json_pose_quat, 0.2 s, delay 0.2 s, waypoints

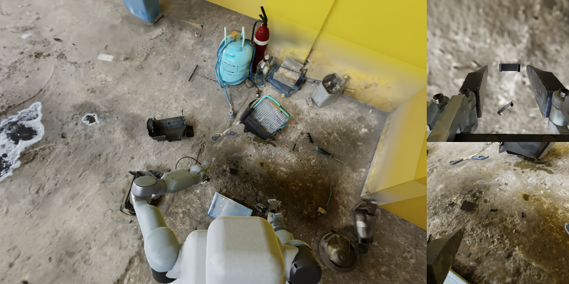R 305 -218 239, 81 10 -57, 13 -99 1, 101. L 455 130 26, 18 -10 -98, -50 -87 0, 40. Camera 53 53 1548, 40 2 -92, 2 -100 -1
{"right": {"position": [0.305, -0.218, 0.239], "rotation": [0.027, -0.884, -0.061, -0.462], "gripper": 0.101}, "left": {"position": [0.455, 0.130, 0.026], "rotation": [0.025, 0.961, -0.258, 0.099], "gripper": 0.040}}

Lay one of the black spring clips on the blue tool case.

{"left": {"position": [0.453, 0.129, 0.021], "rotation": [0.027, 0.961, -0.259, 0.098], "gripper": 0.039}}
